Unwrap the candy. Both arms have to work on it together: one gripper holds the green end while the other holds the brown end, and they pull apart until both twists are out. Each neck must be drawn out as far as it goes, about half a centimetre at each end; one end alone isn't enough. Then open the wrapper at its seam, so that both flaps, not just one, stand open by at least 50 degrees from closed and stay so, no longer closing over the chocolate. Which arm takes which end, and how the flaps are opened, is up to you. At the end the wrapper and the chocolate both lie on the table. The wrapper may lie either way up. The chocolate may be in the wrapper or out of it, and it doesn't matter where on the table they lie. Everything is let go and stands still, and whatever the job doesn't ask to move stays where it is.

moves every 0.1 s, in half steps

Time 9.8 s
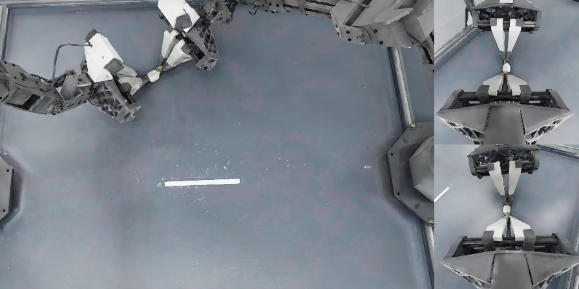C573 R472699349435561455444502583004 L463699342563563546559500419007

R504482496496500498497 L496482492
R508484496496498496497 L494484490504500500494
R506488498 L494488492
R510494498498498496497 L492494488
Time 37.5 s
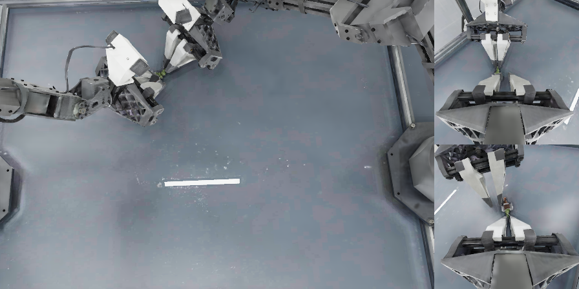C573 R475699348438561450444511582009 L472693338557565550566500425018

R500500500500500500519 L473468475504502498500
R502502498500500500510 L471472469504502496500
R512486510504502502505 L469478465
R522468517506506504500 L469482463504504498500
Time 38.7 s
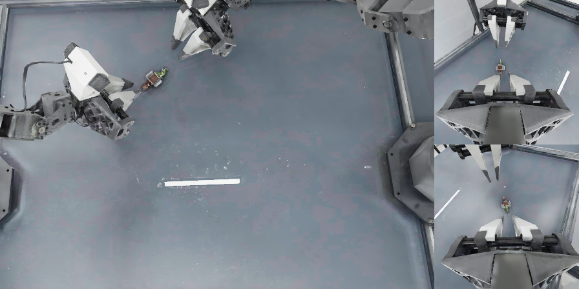C573 R481690353434561457448504586023 L462684330560559553566500425018

R514480516 L488506482
R514482514 L486504480500502500500
R514484514504502502500 L488506480
R510488510 L490506484
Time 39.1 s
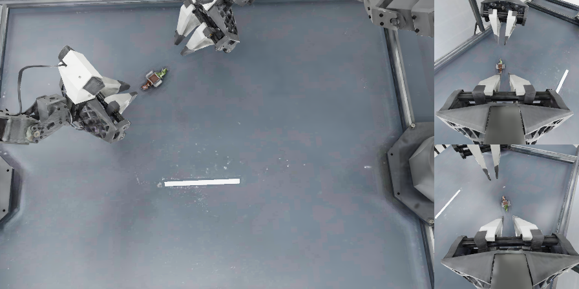C573 R482688354433561458449503586023 L460684328561559554567500425018

R506492510 L494506486
R504494506 L494508488
R504494506 L496508490
R504496506 L496508488
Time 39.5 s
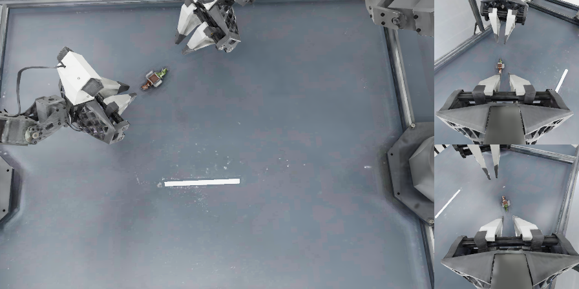C573 R483688354433561459449502586023 L460684328561559553566500425018

R504494506 L496508490
R502496508 L498504496
R502498504 L498502498
hold
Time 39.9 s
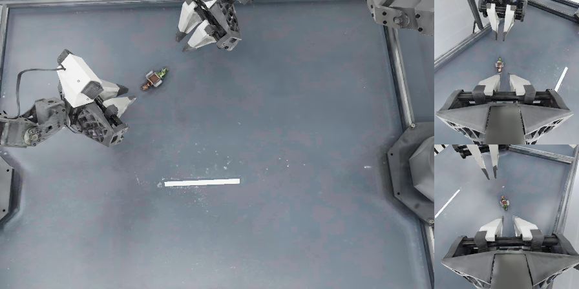C573 R483687355432561459450502586023 L459685327561559553566500425018

hold
hold
hold
hold
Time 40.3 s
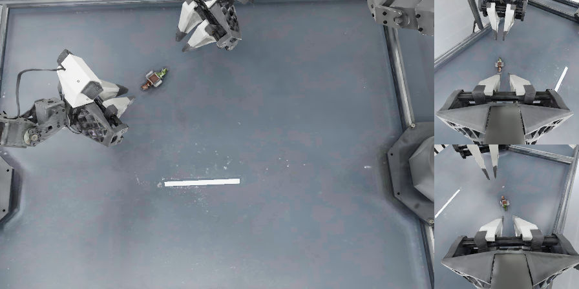C573 R483687355432561459450502586023 L459685327560560553566500425018

hold
hold
hold
hold
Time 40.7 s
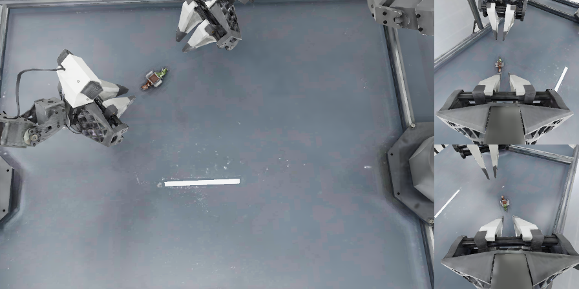C573 R483687355432561459450502586023 L459685327561559553566500425018

hold
hold
hold
hold
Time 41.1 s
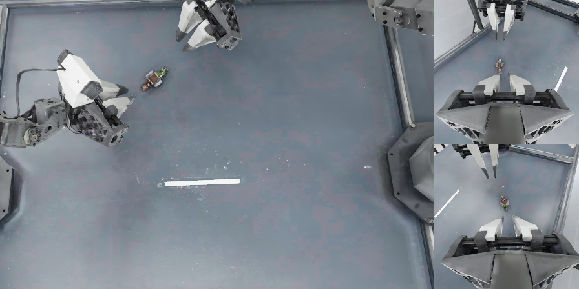C573 R483687355432561459450502586023 L459685327561559553566500425018

done
